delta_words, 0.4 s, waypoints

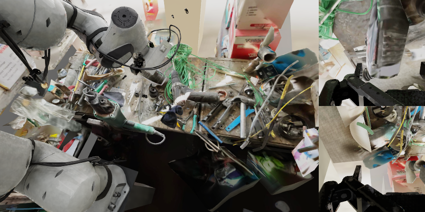R 431 307 162, 15 87 46, -94 -1 33, 88. L -155 555 540, -7 92 38, -58 27 -77, 88. Camera 700, -13 87 48, 99 15 0

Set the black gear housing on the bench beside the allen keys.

L left 7 down 73 away 28 tipnear 3 tipleft 1
